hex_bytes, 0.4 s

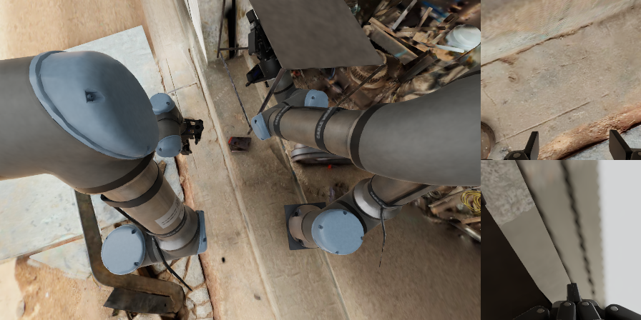R 45 412 514, -53 -64 55, -55 -23 -80, 0. L -197 850 284, 10 99 -11, -6 -10 -99, 70. Camera 1054, 4 97 25, 100 -4 0

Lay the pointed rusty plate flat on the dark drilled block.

800800800800800800FEF410802ADF6FA6761F033E
